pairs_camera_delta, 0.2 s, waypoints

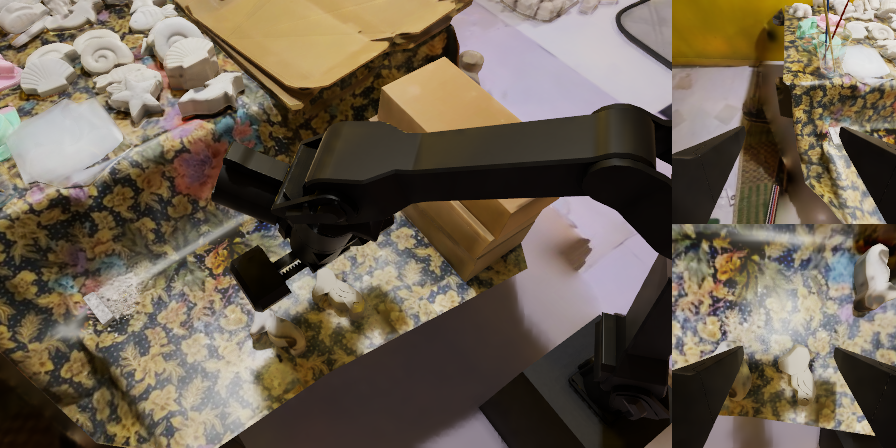R -35 44 608, -17 31 94, 80 -51 31, 83. L -390 97 358, -41 -17 90, 84 -47 29, 86. Camera 617, 0 -52 -85

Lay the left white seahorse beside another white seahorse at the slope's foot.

R: position x=-10 y=+36 z=-24 rotation rx=+2.4 ry=-11.9 rz=-14.7 grip=+1 | L: position x=+0 y=+0 z=+0 rotation rx=+0.1 ry=+0.0 rz=+0.0
